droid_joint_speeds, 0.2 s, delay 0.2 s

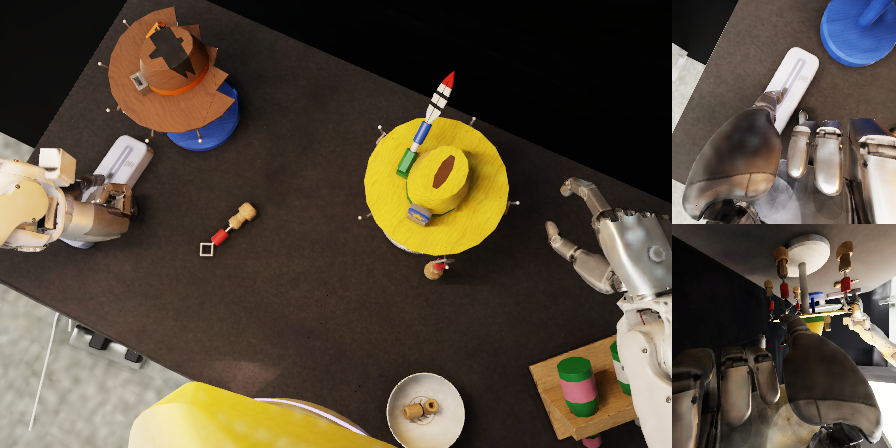R joints 73 -53 -5 78 -90 -28 16, 555 -149 182, 30 67 -68, -88 -8 -47, 38, tips -45 -70 196, -43 -119 200, -22 -78 100, -2 -81 93, 16 -87 81. L joints 75 -90 -25 94 128 -35 -3, 324 476 36, 74 25 -63, -12 -87 -48, 41, tips -47 71 192, -45 126 198, -20 79 100, 0 81 94, 18 85 83. Camera 246 37 955, 20 10 -98, 45 -90 0

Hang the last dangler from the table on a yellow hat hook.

[0.00, 0.00, 0.00, 0.00, 0.00, 0.00, 0.00, 0.60, 0.000, 0.000, 0.000, 0.000, 0.000, 0.000, 0.000, 0.000, 0.000, 0.000, 0.000, 0.000, 0.000, 0.000, 0.000, 0.13, -0.24, 0.14, 0.23, 0.05, -0.21, 0.22, 0.59, 0.000, 0.000, 0.000, 0.000, 0.000, 0.000, 0.000, 0.000, 0.000, 0.000, 0.000, 0.000, 0.000, 0.000, 0.000]
